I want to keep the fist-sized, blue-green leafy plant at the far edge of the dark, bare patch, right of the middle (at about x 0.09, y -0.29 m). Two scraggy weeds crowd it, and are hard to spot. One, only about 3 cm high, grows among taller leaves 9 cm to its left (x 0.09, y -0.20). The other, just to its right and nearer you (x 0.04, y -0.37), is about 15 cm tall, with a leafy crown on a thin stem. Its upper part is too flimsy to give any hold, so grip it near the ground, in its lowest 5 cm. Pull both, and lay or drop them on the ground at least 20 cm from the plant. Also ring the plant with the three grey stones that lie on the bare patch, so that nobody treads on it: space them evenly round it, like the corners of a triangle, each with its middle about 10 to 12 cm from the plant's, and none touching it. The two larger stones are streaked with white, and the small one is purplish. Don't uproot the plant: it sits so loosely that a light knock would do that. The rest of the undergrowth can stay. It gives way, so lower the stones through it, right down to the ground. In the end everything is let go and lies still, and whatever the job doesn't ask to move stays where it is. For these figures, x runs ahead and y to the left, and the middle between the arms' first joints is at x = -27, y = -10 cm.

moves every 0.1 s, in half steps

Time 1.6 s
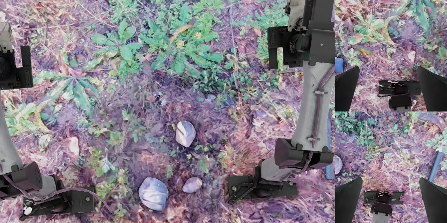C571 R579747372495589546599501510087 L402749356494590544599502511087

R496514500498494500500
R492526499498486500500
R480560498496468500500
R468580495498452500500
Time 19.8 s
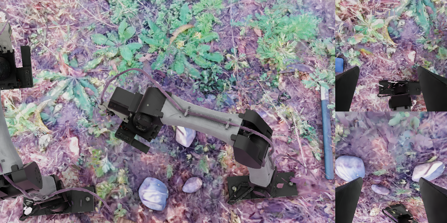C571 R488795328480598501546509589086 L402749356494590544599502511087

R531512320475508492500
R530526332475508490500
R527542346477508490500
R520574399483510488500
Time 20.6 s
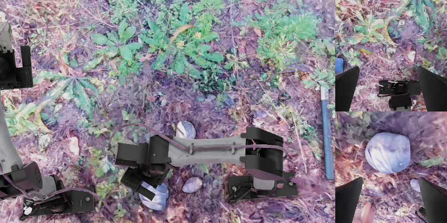C571 R492806299480597489548519586086 L402749356494590544599502511087

R517538490495502487500
R513532489497502488500
R515532491497500488500
R513530491497500488500
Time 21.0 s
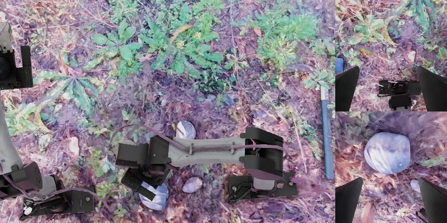C571 R492807299480597489548520585086 L402749356494590544599502511087

R513530491497500488500
R511528491497500490500
R509522493497500492500
R505512494
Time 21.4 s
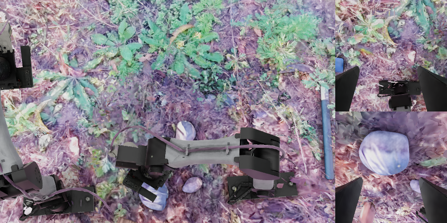C571 R494810298484598488549518585086 L402749356494590544599502511087

R500504496
hold
hold
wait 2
R488512495498498504500
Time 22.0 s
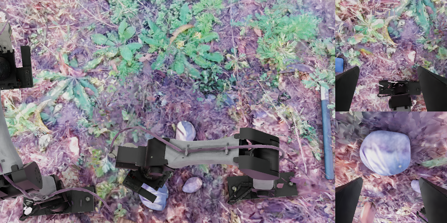C571 R494810298485598488549519585086 L402749356494590544599502511087

R477522488495496508500
R485532489
R499538492498498498500
R504532496
